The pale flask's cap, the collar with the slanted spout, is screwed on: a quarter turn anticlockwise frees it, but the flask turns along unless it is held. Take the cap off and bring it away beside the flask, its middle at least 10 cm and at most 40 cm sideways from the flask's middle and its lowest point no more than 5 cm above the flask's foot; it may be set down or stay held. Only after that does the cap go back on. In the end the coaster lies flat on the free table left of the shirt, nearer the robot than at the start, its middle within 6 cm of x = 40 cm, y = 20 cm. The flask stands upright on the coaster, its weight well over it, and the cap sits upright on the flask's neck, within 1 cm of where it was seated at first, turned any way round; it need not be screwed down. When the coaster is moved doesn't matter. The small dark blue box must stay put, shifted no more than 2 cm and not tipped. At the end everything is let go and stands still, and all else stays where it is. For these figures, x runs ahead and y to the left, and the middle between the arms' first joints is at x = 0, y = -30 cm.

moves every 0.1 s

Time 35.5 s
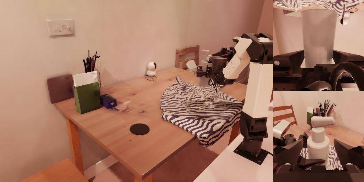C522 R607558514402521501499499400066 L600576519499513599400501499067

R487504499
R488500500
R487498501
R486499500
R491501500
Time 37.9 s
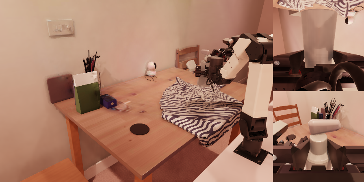C522 R596559514403520490510499401034 L600576519510512599400500510067

R501500496500478500490 L506501498499523500490
R502501495500477499490 L506502498499523500490
R503502495500477499490 L506502498499523500490
R503503495500477499490 L507503497499523500490
R504503494500477499490 L507504496499523500490
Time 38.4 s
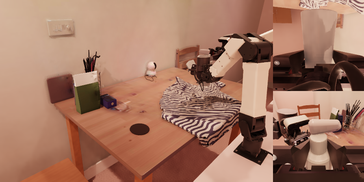C522 R596559514411519458543499410034 L601575519542511590409501542067

R504503494500476499490 L507503495499524500490
R505502493499476499490 L507503494498524500490
R505501493499476499490 L507504494498524499490
R506500493499476499490 L508505493498525499490
R507492493499484498490 L508505493498517499490
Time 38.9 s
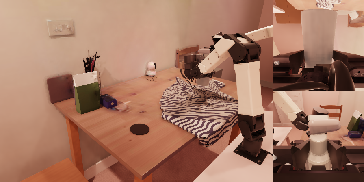C522 R596557513430520432570500428034 L602575519569511572428500569067

R507484493498492498490 L507505493498509499490
R505476495498496499490 L505504495498504498490
R503474496 L504504496497503498490
R509478502499500499490 L498504492497500498490
R514483509499503498490 L493504487497498498490
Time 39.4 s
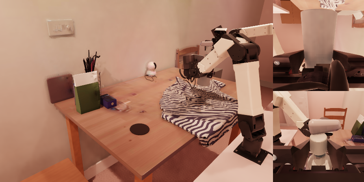C522 R598546513432519429572499431034 L602576517571511570430500571067

R521494519499507499490 L484501480498494498490
R526504524499510499490 L479497477499492499490
R524509523499510499490 L479496480499491499490
R516519517499509499490 L485489486499492499490
R510530511499509499490 L490482490499492499490
